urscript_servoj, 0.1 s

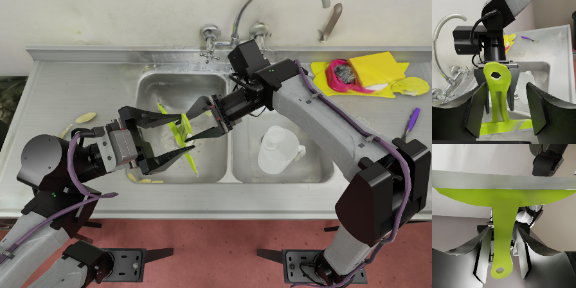R joints 29 112 96 -53 -66 90, 277 59 413, -31 87 -38, -82 -45 -36, 36. L joints -22 56 33 34 49 9, 245 59 467, 32 -94 13, -89 -35 -30, 58. Camera 55 -5 870, 38 0 -92, 1 -100 0
servoj([0.5072, 1.9560, 1.6722, -0.9234, -1.1486, 1.5732]) # right
rq_move(149) # right
servoj([-0.3761, 0.9691, 0.5787, 0.5908, 0.8495, 0.1512]) # left
rq_move(86) # left

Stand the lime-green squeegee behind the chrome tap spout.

rq_move(255) # right
servoj([-0.3798, 1.0002, 0.6104, 0.6279, 0.8302, 0.1559]) # left
rq_move(90) # left
